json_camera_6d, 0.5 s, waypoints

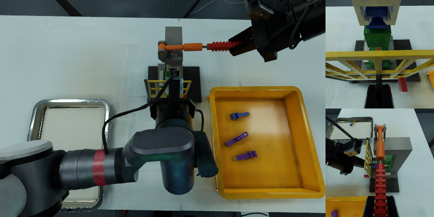R 170 -146 416, -73 20 66, 1 -95 30, 16. L 27 -26 543, 0 -51 86, 100 1 1, 9. Camera 612, 1 -29 -96
{"right": {"position": [0.170, -0.146, 0.416], "rotation": [-0.687, -0.224, -0.691, 0.010, -0.954, 0.299], "gripper": 0.016}, "left": {"position": [0.027, -0.026, 0.543], "rotation": [0.015, -0.860, -0.510, 1.000, 0.013, 0.008], "gripper": 0.009}}

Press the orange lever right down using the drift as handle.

{"right": {"position": [0.165, -0.156, 0.386], "rotation": [-0.808, -0.178, -0.561, 0.007, -0.956, 0.294], "gripper": 0.000}, "left": {"position": [0.027, -0.026, 0.542], "rotation": [0.008, -0.855, -0.519, 1.000, 0.010, -0.001], "gripper": 0.000}}
